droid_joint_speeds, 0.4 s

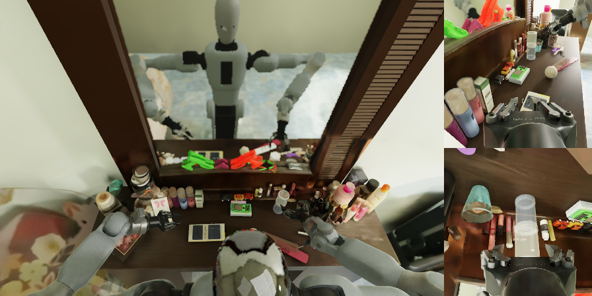R joints -81 1 9 127 -100 4 -23, 465 -295 143, 80 23 -55, -26 96 2, 81. L joints 126 -13 -68 -112 -52 5 48, 376 220 178, 33 -80 -50, -92 -38 0, 25. Camera -99 54 1228, 65 -1 -76, -1 -100 1

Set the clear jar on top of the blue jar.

[0.10, -0.90, -0.45, -0.02, 0.26, -0.76, 0.65, 0.19, 0.00, 0.00, 0.00, 0.00, 0.00, 0.00, 0.00, 0.75]
